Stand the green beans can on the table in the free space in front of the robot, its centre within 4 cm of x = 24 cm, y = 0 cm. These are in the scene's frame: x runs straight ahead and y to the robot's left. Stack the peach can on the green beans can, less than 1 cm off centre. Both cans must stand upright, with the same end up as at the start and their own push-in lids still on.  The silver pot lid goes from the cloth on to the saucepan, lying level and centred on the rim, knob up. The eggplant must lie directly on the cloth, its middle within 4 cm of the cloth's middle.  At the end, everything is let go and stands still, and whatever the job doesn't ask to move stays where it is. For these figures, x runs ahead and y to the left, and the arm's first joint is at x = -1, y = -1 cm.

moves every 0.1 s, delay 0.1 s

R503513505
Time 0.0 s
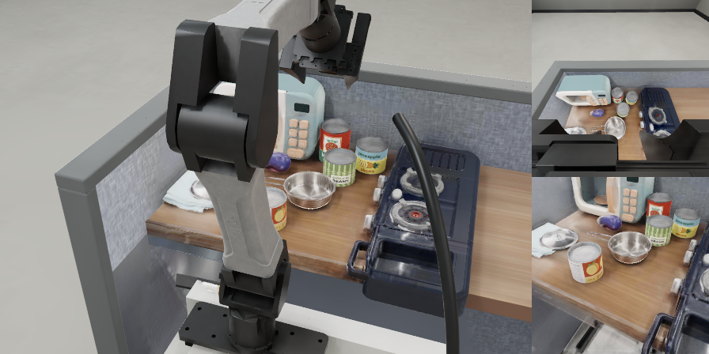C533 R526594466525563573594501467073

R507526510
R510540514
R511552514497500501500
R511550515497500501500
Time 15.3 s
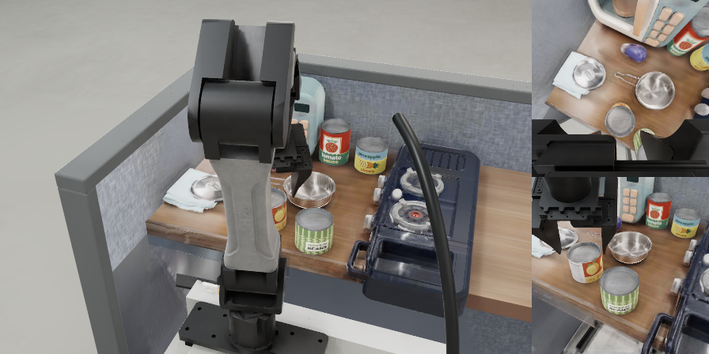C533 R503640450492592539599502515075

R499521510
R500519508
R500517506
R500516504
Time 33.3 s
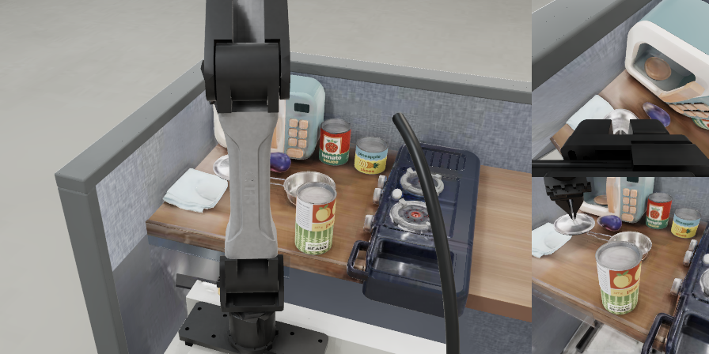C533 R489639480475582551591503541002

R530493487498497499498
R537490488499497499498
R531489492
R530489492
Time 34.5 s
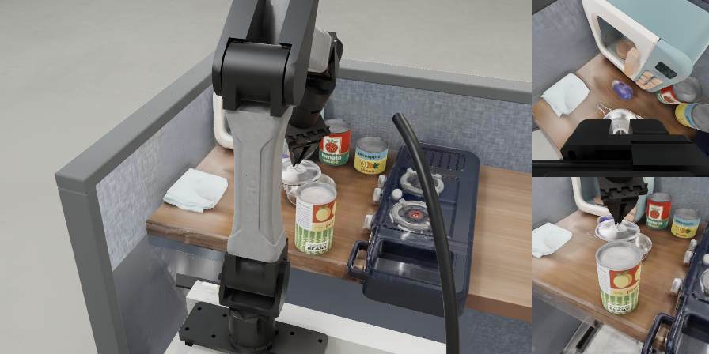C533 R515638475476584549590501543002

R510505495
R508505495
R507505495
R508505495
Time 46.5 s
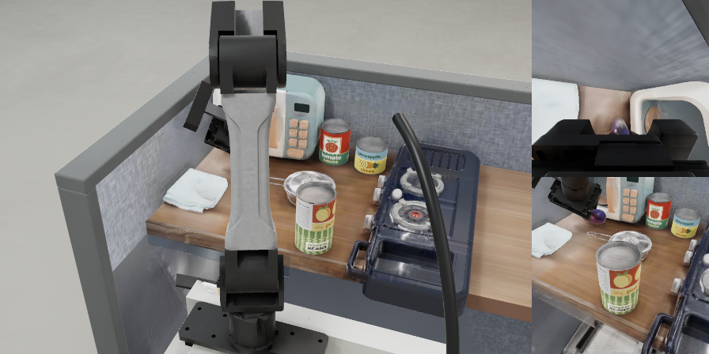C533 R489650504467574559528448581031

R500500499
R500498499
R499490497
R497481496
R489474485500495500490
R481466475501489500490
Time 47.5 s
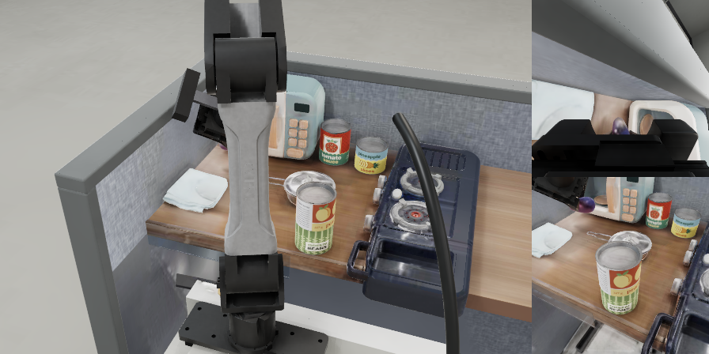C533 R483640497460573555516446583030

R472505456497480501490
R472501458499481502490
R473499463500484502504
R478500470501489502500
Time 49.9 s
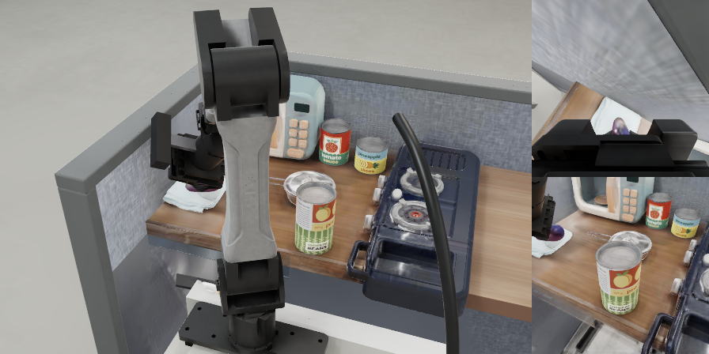C533 R469649476446574540493449586030

R500498500500500500490
hold
R501498500500501500504
R501499500500501500518
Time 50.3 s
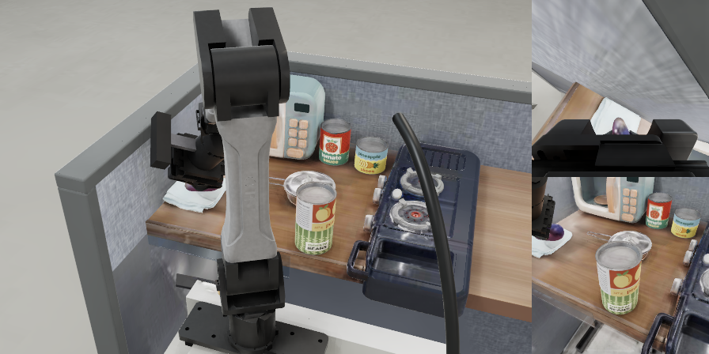C533 R469649476445574540493449586030

R501499500500500500518
R501499500500500500513
hold
hold
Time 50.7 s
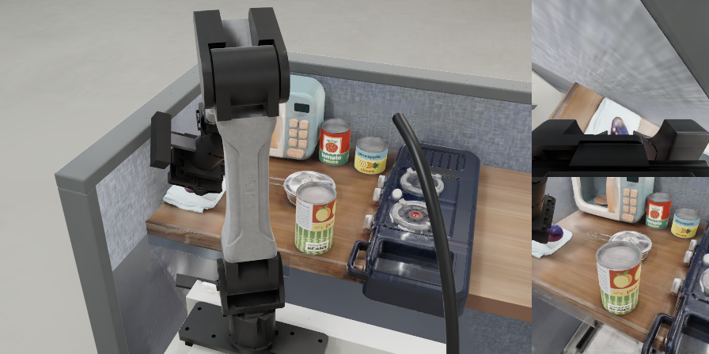C533 R469649476445574540493449586047

hold
hold
hold
R501493495
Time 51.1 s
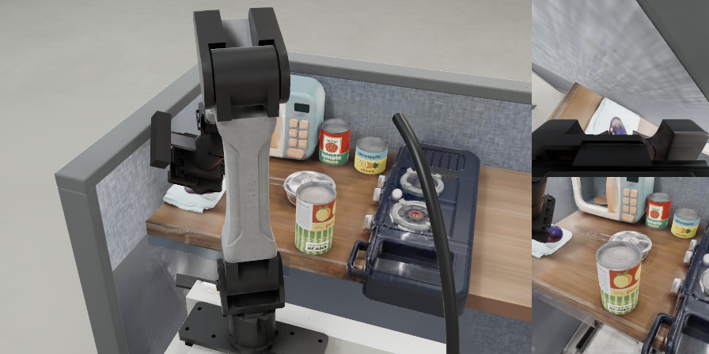C533 R469648476445574540493449586046

R501486491
R501478485
R502476481
R508477477494505499500
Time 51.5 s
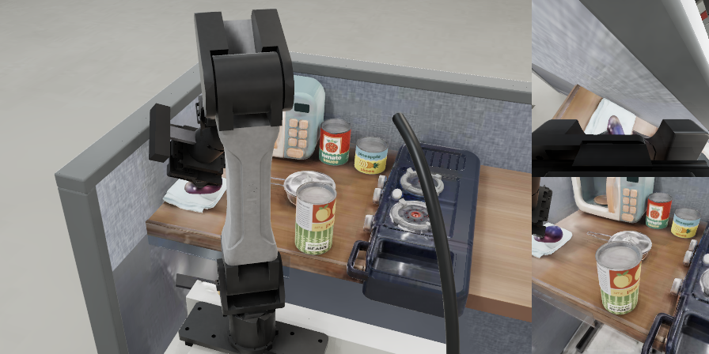C533 R469642474445572542493446584046

R513478475490509499500
R517479478486514500500
R521477484485518500500
R523477487484520499500
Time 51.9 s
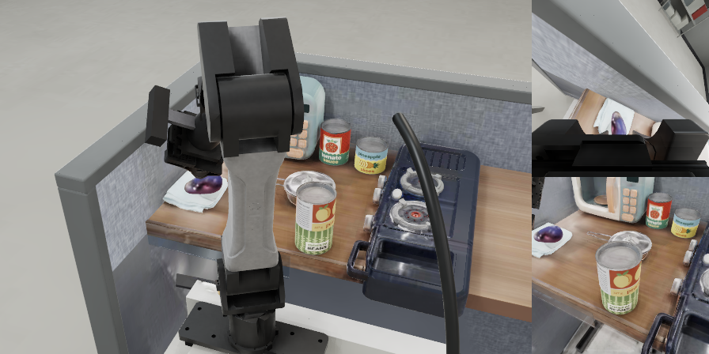C533 R471633468446574541499451587046

R526479487483521499500
R528478486483521499500
R530477485484520499500
R523484487488515498500
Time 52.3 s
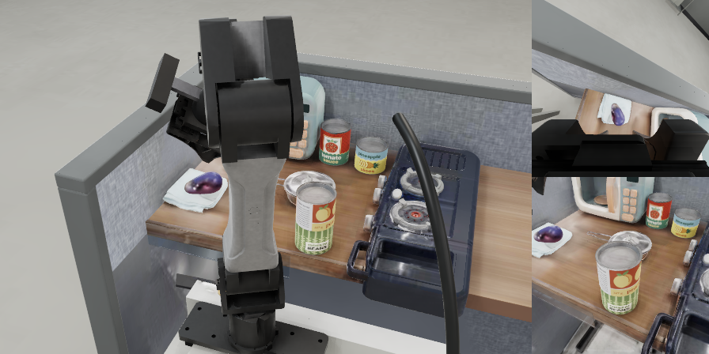C533 R476624466452578541515461591046

R515493489491510498500
R509502491493505498500
R507504494495504498500
R506502498497503498500
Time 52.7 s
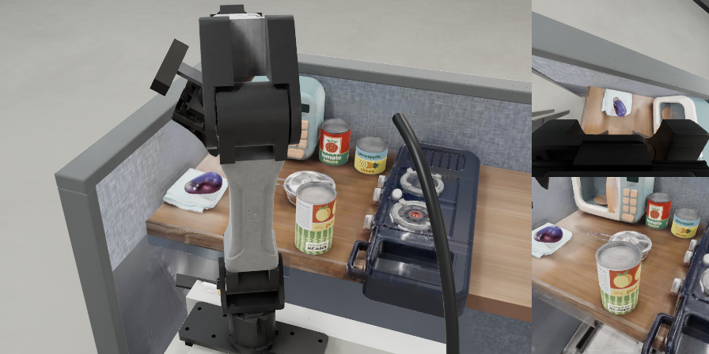C533 R480621464456581539523468592046

R506500501499503498500
R505500502
R504499503
R502499503
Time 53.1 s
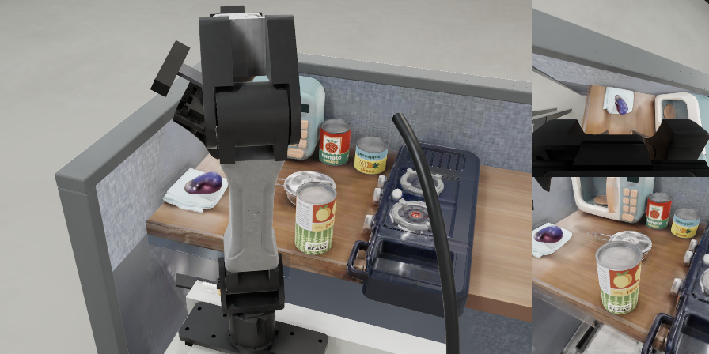C533 R481622463458582539524469592046

R501500502
hold
hold
hold
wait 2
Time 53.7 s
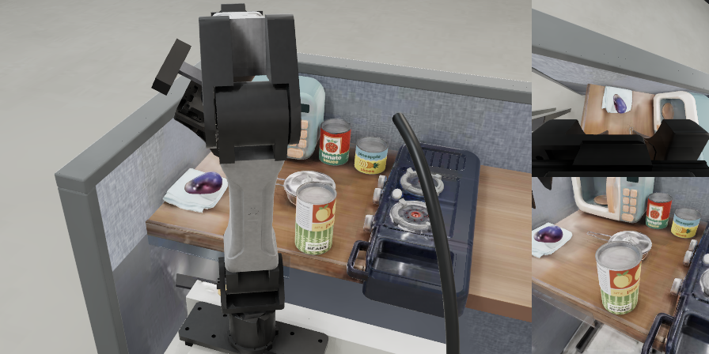C533 R481621463458582539525468592046

hold
hold
hold
hold
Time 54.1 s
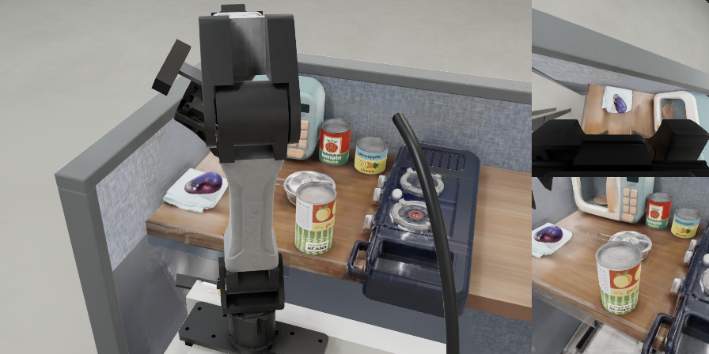C533 R481621463458582539525469592046

hold
hold
hold
hold
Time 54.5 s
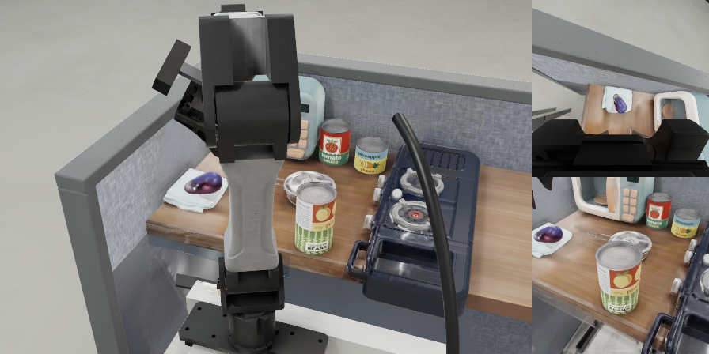C533 R481621463458582539525469592046

hold
hold
hold
hold
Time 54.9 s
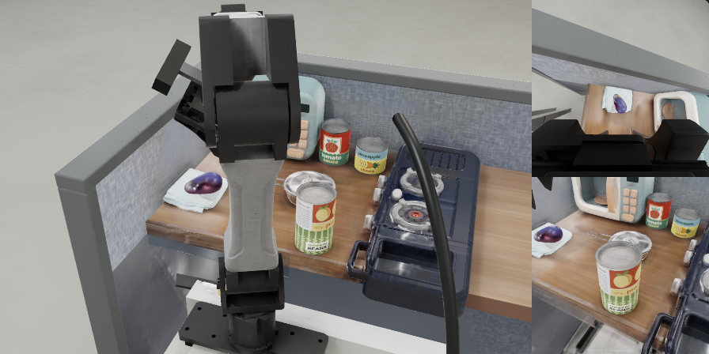C533 R481621463458582539525469592046

done
